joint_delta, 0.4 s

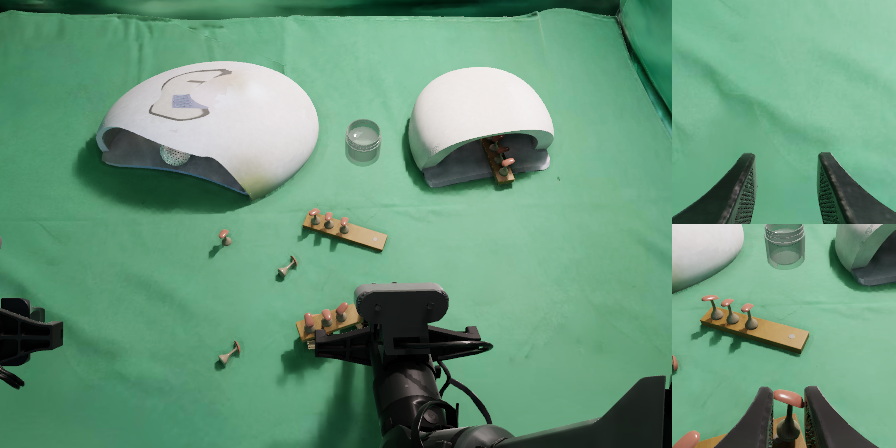R joints 71 106 -33 79 -56 -24, 264 -67 68, 88 7 -47, 5 -100 -6, 15. L joints -16 52 -36 13 51 -18, 209 282 153, 50 0 -86, -2 -100 0, 30. Camera -1 -13 681, 50 0 -86, -1 -100 0

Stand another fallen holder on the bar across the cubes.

R528556485503444507496 L500500500500500500499
